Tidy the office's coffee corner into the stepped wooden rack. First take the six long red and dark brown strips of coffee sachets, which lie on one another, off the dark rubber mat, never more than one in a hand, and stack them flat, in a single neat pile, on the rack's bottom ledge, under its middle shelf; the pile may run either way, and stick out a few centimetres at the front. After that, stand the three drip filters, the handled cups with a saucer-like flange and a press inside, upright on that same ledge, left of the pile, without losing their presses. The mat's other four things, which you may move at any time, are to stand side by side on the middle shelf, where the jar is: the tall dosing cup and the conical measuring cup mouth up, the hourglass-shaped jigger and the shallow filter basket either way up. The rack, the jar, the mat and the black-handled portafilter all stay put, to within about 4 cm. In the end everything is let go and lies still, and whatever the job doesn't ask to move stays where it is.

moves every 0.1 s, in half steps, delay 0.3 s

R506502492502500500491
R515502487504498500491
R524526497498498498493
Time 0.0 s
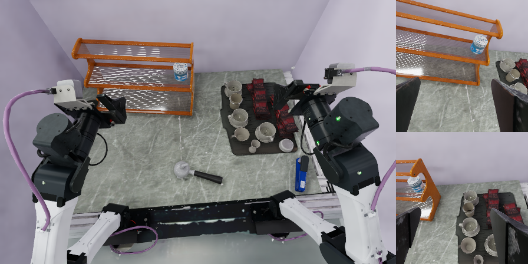C564 R566619345487504599598517512087 L440630341508508599597476494088

R531544510494496496500
R534582534486492493500
R533606550480486491500
R539628558479482487500
R541626558483478487500
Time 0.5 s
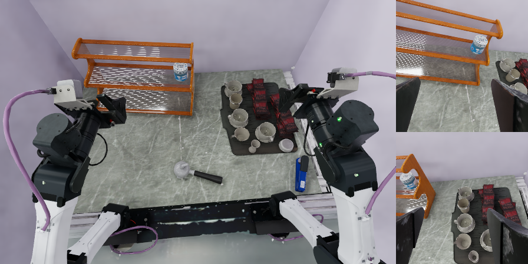C564 R573627346491510599598517508079 L440630341508508599597476494088

R545624559487476485500
R549620561489476483500
R550618563489476481500
R554618563491476479500
R560620564493478478500
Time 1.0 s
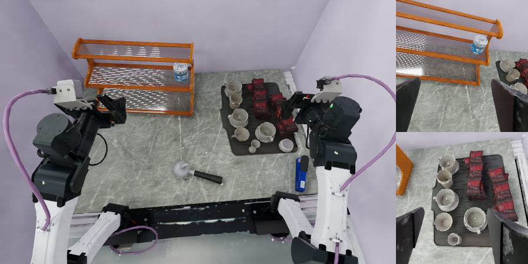C564 R586663358488536593599515507079 L440630341508508599597476494088

R564622564495482478500
R568616566497484478500
R570618568499486478500
R566606564503488478500
R563598560507488480500
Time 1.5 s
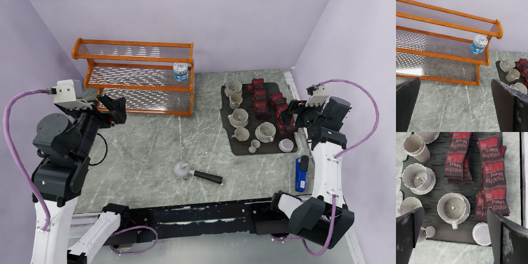C564 R597691367483551584598512513079 L440630341508508599597476494088

R551570553511490483500
R545550549515490483500
R532524538517492485500
R522508529517494487500
R515494521515494491500
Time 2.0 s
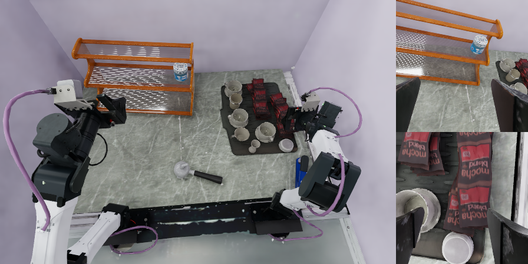C564 R607716375483559579598507516079 L440630341508508599597476494088

R511486517512496493500
R507486512510496495500
R506488508508496496500
R506488508508496496500
R506490506508496496500
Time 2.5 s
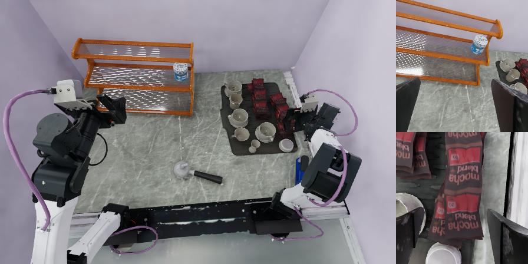C564 R609718377484557581598503517079 L440630341508508599597476494088

R504490506506498498500
R502494504
hold
hold
hold
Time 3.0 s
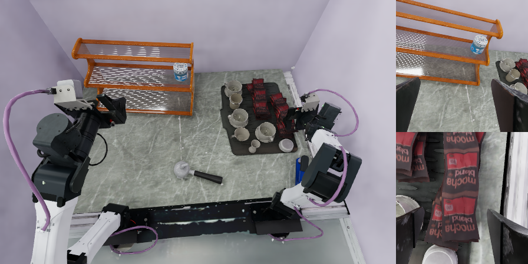C564 R610716378484554583598501518079 L440630341508508599597476494088

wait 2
R500510498
R500518498
R502530498498498500500
R504538500
R506542502
R506544504
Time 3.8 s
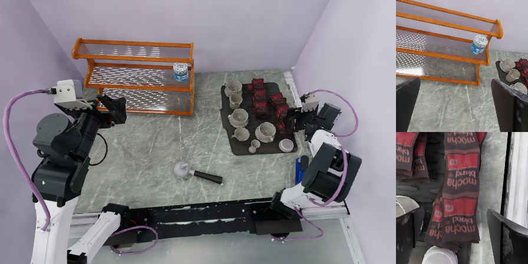C564 R609718378483554582598502519079 L440630341508508599597476494088

R506538506
R506530508504498498500
R506516508506498498500
R506506508506498496500
R504498506506498496500
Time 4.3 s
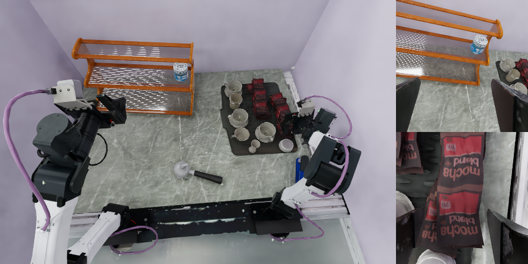C564 R610728377482556581598503519079 L440630341508508599597476494088

R504498504
hold
hold
hold
hold
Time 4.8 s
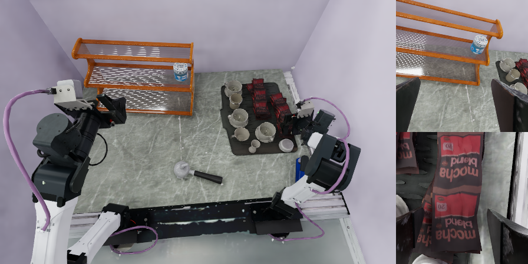C564 R610728378482554582598501520079 L440630341508508599597476494088

hold
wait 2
R500500500500500502460
R500500500500500502460
R500500500500500500471
R500500500500500500483
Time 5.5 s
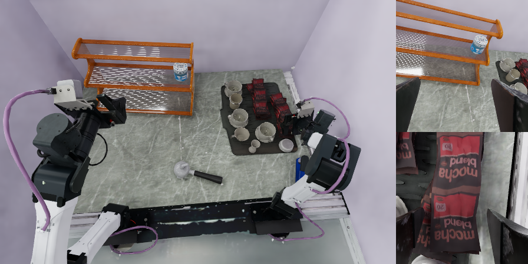C564 R611729378482554582598501521068 L440630341508508599597476494088

R500482502502500498483
R502462502506500496483
R502446502504500496490
R500430502504500496490
R500410502506502496490
R500392508508502496490
R485382509510502495490
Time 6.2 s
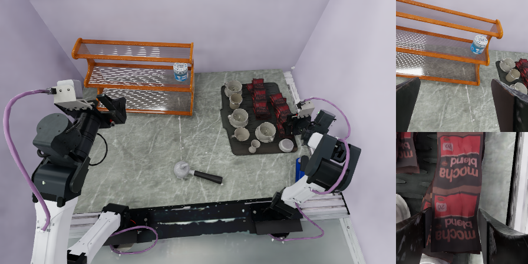C564 R610728377481555581598503521057 L440630341508508599597476494088

R468384504508504496490
R436402490506506496490
R409416483504508498490
R377440471504512500490
R360468456500516504490
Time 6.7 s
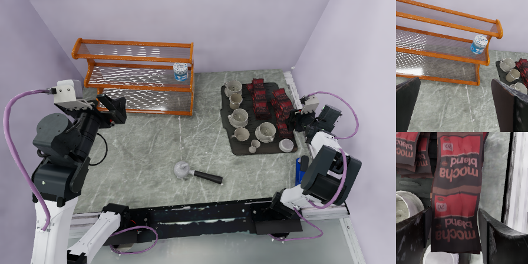C564 R606714376482553583598501521057 L440630341508508599597476494088

R349496447494522506490
R351504449494528504490
R354498453496534502490
R360492454498538502490
R370480458502544500490
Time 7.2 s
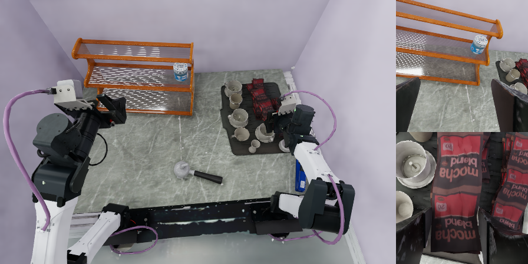C564 R575709368479555581597501524057 L440630341508508599597476494088

R374470461506548500490
R375460471510548501490
R371448482514548501490
R372448495518548503490
R374454499518546503490
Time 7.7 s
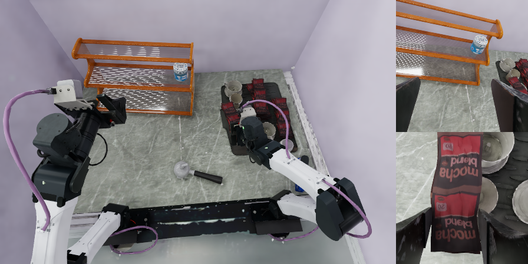C564 R537713354485562577598499520057 L440630341508508599597476494088

R378468505518542503490
R379474507518538503490
R381480515518534503490
R381480519518530503490
R391480520518526501490
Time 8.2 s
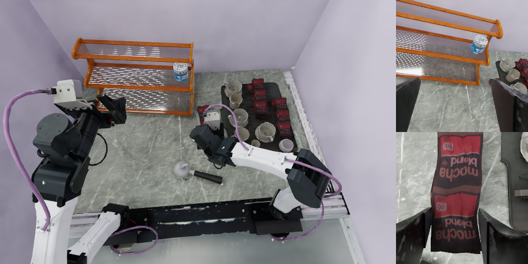C564 R509714351494562578600498509057 L440630341508508599597476494088

R401478518518524499490
R423472514518520499490
R439468512518518497490
R465462510518516497490
R481454511518516497490
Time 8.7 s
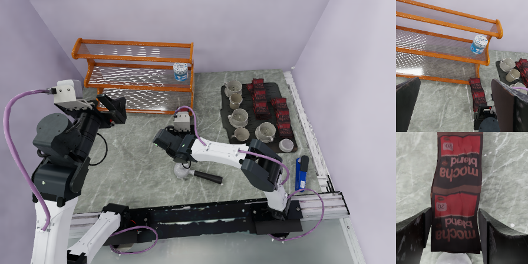C564 R482718353498561579600501502057 L440630341508508599597476494088

R499454510518514495490
R508454508518512495490
R512456507518512495490
R512458507518510495490
R510456507518510495490
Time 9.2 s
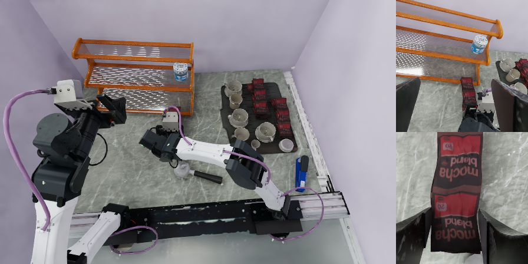C564 R475719354500562579600501499057 L440630341508508599597476494088

R508456508518510497490
R508460508518508497490
R512470509516508497490
R515482511512506495490
R513486511508506496490
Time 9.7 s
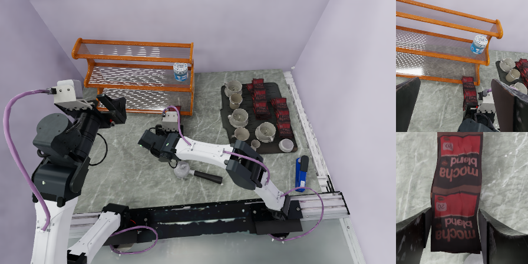C564 R475716354502559581600501497057 L440630341508508599597476494088

R510488509506504498490
R506492504
R502494502
R500496502
hold
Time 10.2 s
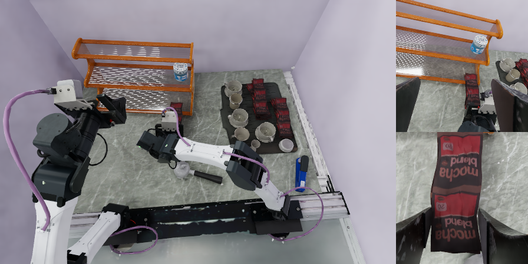C564 R477714355506555584600499494057 L440630341508508599597476494088

hold
hold
hold
R498498498
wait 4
R498504506
R497510512
R498522530
R501534544
R506552570498498496490
R509568589498498494490
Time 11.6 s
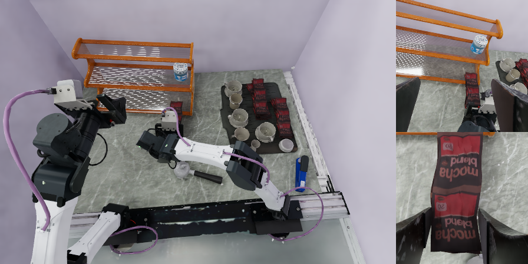C564 R476714355504554584600501494057 L440630341508508599597476494088

R504584606498498492490
R499598614497494490490
R495594618494492492490
R487570621496490498490
R479540613498490502490
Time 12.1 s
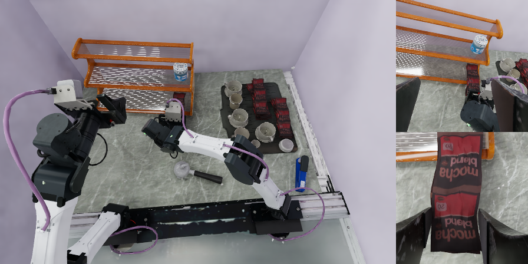C564 R479719371508551586600500490057 L440630341508508599597476494088

R476524603500490506490
R475524579500490504490
R479534559498488502490
R480542537496490500490
R481544523494490500490
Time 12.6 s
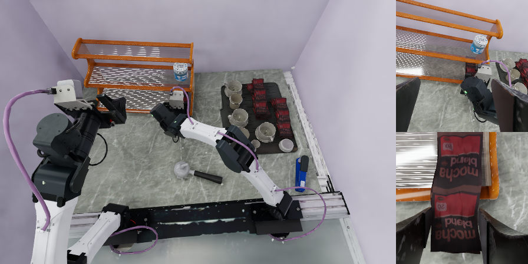C564 R480725392509550586599500490057 L440630341508508599597476494088

R481538515496492502490
R483532511496492502490
R485526511496492502490
R485526511496492502490
R485528511496494504490
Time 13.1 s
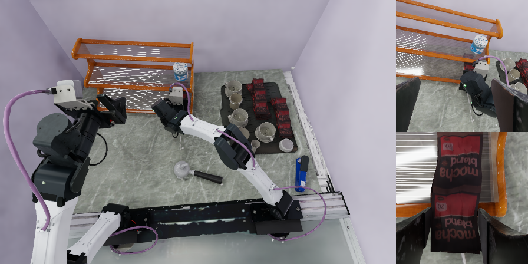C564 R480728395508551586600498492057 L440630341508508599597476494088

R485526511496494504490
R487524509498494504490
R494518506
R496508504
hold
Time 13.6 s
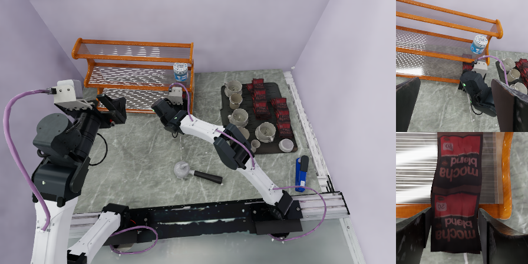C564 R478730396506552585600499494057 L440630341508508599597476494088

hold
R504504496
R504506496
R504506494
R506506494
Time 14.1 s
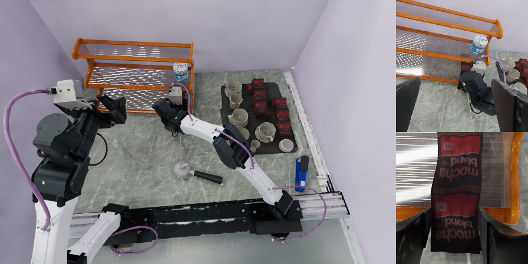C564 R477731397504552586600501495057 L440630341508508599597476494088

R506506496
R504502496
R504502496
R504502496
R504502496498502498522
R504502496498502498522
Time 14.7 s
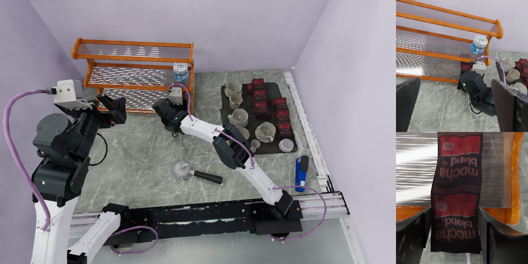C564 R477731397503551586600501496057 L440630341508508599597476494088

R504502496498502498520
R504502496
R502478492500502500500
R501456488502502502500
R505442480
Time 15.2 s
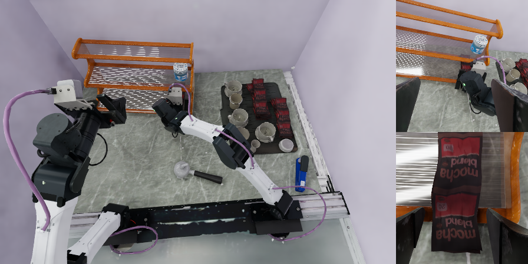C564 R477731397504551586600501495078 L440630341508508599597476494088

R510428473
R526406469504500504500
R536390468506500506500
R556372471506500506500
R571360478506500506500
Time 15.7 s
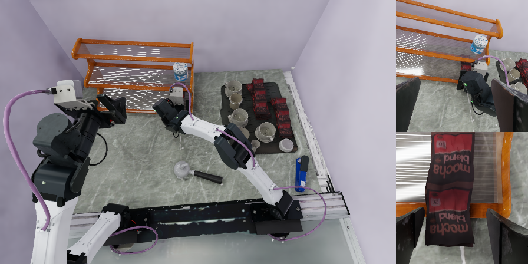C564 R481728395506553584600499494078 L440630341508508599597476494088

R595358488504498504500
R616362499
R636386510
R639410514498494500500
R639452514498490498500
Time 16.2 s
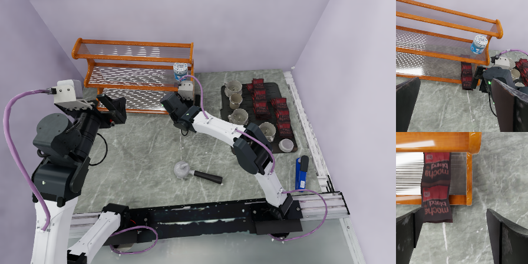C564 R495705389505551586600501493078 L440630341508508599597476494088

R633480516496486498500
R633512524498484500500
R632524536502484502500
R634534542506484504500
R631536548508482506500
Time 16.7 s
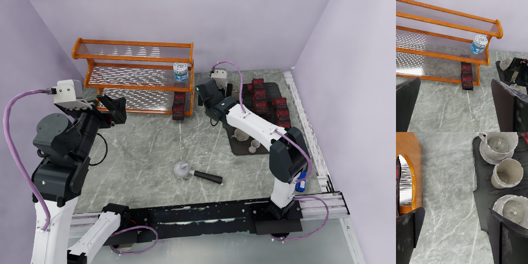C564 R528698391510555583599498489078 L440630341508508599597476494088

R627532549510480507500
R625526551512478507500
R611514549516478507500
R598504546518476507500
R570496542520476505500
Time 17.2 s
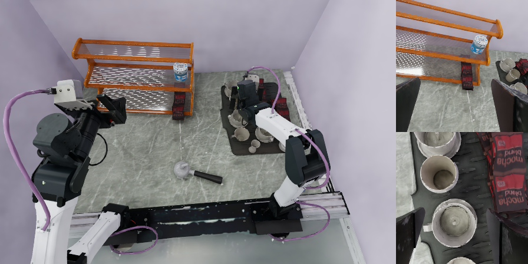C564 R562713395512561578599497487078 L440630341508508599597476494088

R550496539518478503500
R522496535516478503500
R504500530514480501500
R492502526510482501500
R487502519508486500500
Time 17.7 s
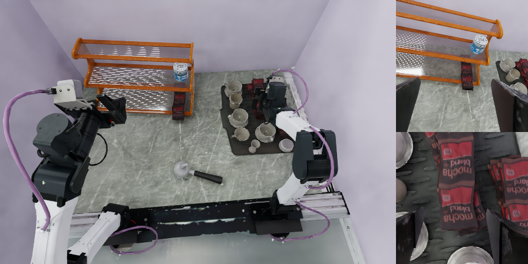C564 R582716399508558581600500490078 L440630341508508599597476494088

R489500519508488500500
R491498520508490502500
R491498520508490502500
R491498518508490502500
R493498516506492500500
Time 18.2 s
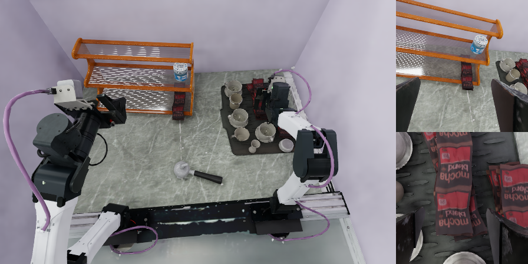C564 R582716400506557582600500493078 L440630341508508599597476494088

R493496510506494500500
R496496506
R498496504
hold
hold
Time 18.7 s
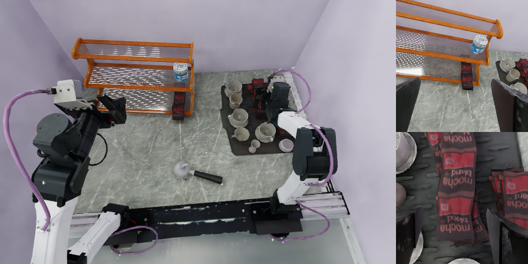C564 R581716402502554584600501497078 L440630341508508599597476494088

hold
R502502498
R502504498
hold
R500502498
R500502498
hold
R500510498
R500518496498502500500
R498532496
R498540498
R498542502
R498538504
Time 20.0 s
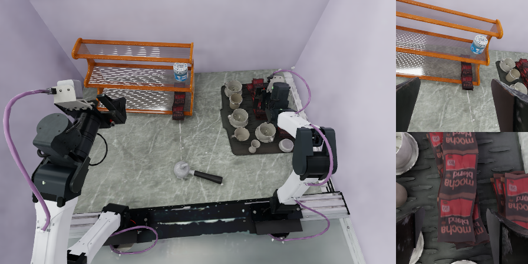C564 R581718401502555583600501497078 L440630341508508599597476494088

R498530508506502500500
R497522510508502500500
R497508512508502500500
R497502510508502500500
R498502506
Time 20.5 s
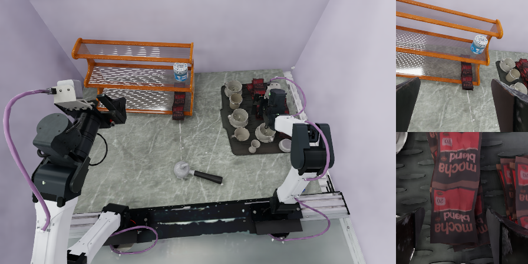C564 R581728400502557582600501497078 L440630341508508599597476494088

R498502502
hold
hold
hold
hold
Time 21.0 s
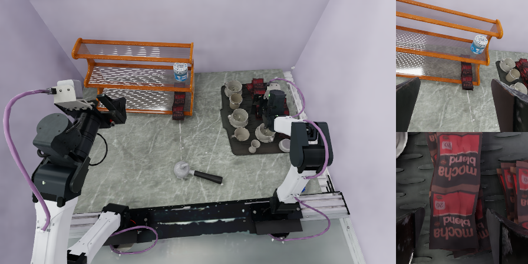C564 R581728401502555584600501497078 L440630341508508599597476494088

hold
R500502500500502500462
R502504500500502500462
R500504498498500500472
R498504498498500500484
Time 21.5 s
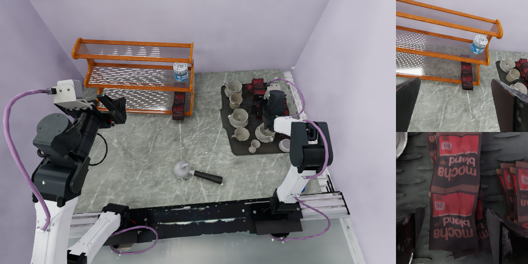C564 R581728402503554584600501496062 L440630341508508599597476494088

R498482498502500500484
R500462500504500500484
R498446500
R498430498
R487410489
R477396487506500500490
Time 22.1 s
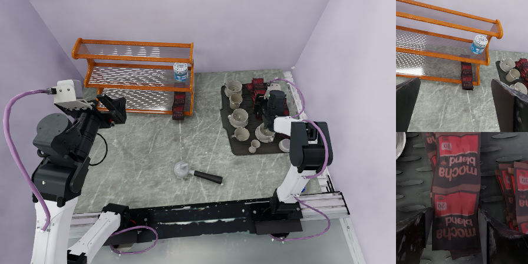C564 R581728402503554584600501496057 L440630341508508599597476494088

R453380475510500501490
R432370468514500501490
R409370449516500501490
R394382432514502503490
R383412409510504503490
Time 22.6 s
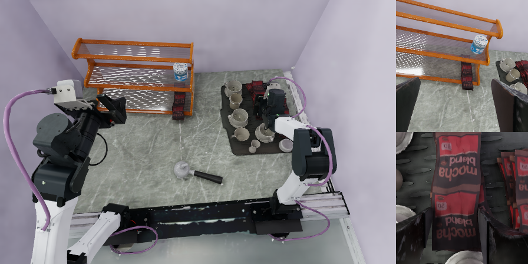C564 R576720395503558581600501496057 L440630341508508599597476494088

R380442395504508502490
R382478387500510500490
R384498389498514498490
R388506393500516498490
R392506400504520498490
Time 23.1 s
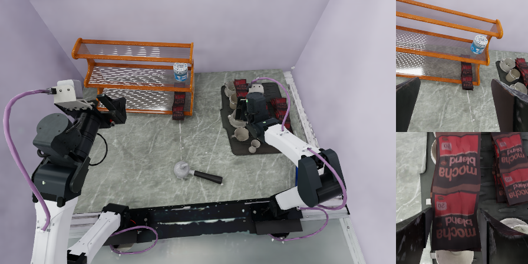C564 R549708378497556583600501502057 L440630341508508599597476494088

R391504417506522500490
R388504433508522500490
R378490461510522503490
R371476478514522505490
R366468496514520507490
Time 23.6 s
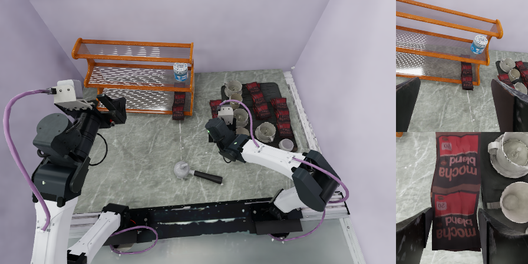C564 R522716356499560580600497504056 L440630341508508599597476494088

R367468506514518505490
R381466511512516503490
R393466514512514501490
R417462511512512499490
R433460510512510497490
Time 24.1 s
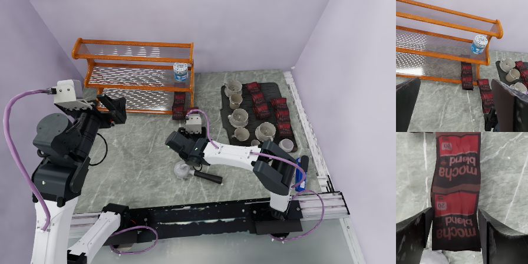C564 R492719352500559581600500500056 L440630341508508599597476494088

R461458510510510495490
R477456509510508495490
R498456508510508495490
R508458506510506495490
R508458506510506497490
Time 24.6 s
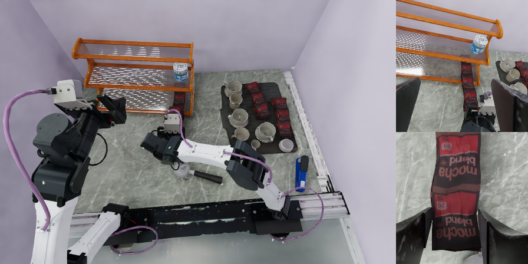C564 R475719353501559581600502497056 L440630341508508599597476494088

R508458508512504497490
R506458508512504497490
R504458508512504499490
R504460508510504499490
R502468506508502498490
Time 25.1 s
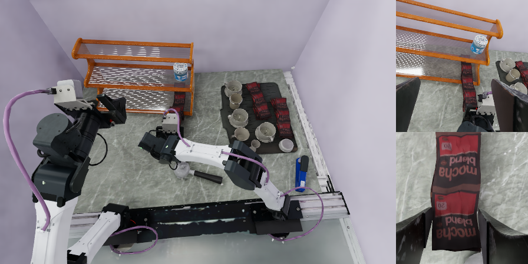C564 R476719353504558581600500496056 L440630341508508599597476494088

R504480504
R504490500
R504496498
R500496498
R500496498
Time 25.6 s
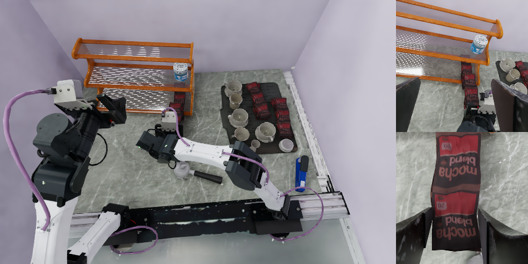C564 R476715355505555583600499494056 L440630341508508599597476494088

R500496498
R500496498
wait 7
R500504500
R498508500
R498506500
